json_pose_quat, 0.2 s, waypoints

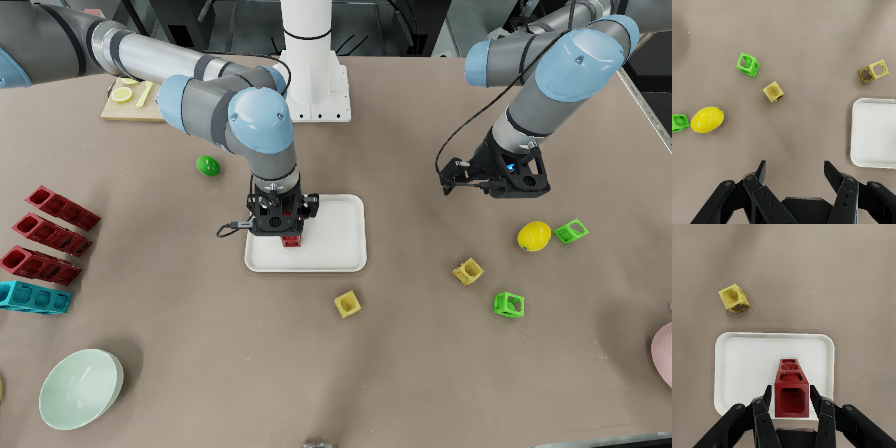R 532 -56 121, 0 -1 -100, -2 -100 1, 61. L 503 335 181, 0 0 -100, -1 -100 0, 88. Camera 804 10 700, -41 7 -91, 5 100 5
{"right": {"position": [0.532, -0.056, 0.121], "rotation": [0.003, 1.000, -0.009, 0.000], "gripper": 0.061}, "left": {"position": [0.503, 0.335, 0.181], "rotation": [0.002, -1.000, 0.005, 0.001], "gripper": 0.088}}

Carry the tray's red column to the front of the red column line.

{"right": {"position": [0.521, -0.056, 0.120], "rotation": [0.002, 0.999, -0.010, 0.051], "gripper": 0.072}, "left": {"rotation": [0.001, -1.000, 0.005, 0.002]}}
